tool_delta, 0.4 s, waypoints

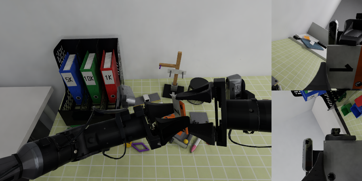R 94 290 191, -89 34 30, 17 87 -46, 72. L 77 291 188, 97 -6 24, 18 -49 -85, 59. Camera 591, -3 74 67, 100 5 0

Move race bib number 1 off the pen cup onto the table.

R500501500500501501511 L500501499499500499495
